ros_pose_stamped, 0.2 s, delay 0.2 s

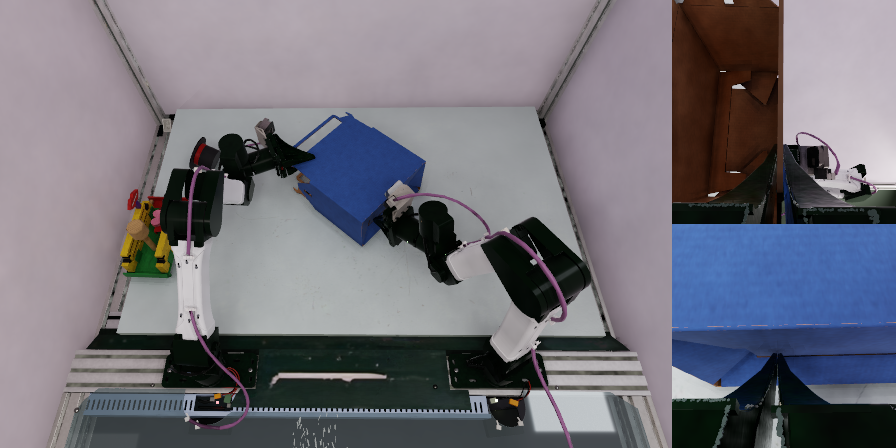R 344 -64 63, 67 69 -28, 72 -70 -1, 0. L 495 102 122, 38 -93 1, 1 2 100, 3. Camera -163 11 941, 49 3 -87, 0 -100 -3
right_pose: {position: {x: 0.3440, y: -0.0644, z: 0.0628}, orientation: {x: -0.738, y: -0.310, z: -0.551, w: 0.236}}
right_gripper: {position: 0.0000}
left_pose: {position: {x: 0.4949, y: 0.1023, z: 0.1223}, orientation: {x: 0.688, y: 0.141, z: 0.132, w: 0.700}}
left_gripper: {position: 0.0026}

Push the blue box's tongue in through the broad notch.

right_pose: {position: {x: 0.3480, y: -0.0586, z: 0.0740}, orientation: {x: -0.728, y: -0.309, z: -0.563, w: 0.238}}
left_pose: {position: {x: 0.4897, y: 0.0877, z: 0.1159}, orientation: {x: 0.696, y: 0.128, z: 0.121, w: 0.696}}
left_gripper: {position: 0.0000}
